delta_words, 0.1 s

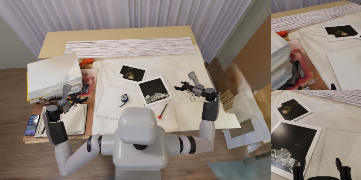R 342 983 637, -54 55 63, 79 9 60, 70. L -399 954 519, 32 59 74, 91 1 -41, 70. Camera 1083, 0 86 52, 100 1 0

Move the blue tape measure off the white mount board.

R left 78 up 3 away 12 tipaway 2 ccw 10 tipleft 2
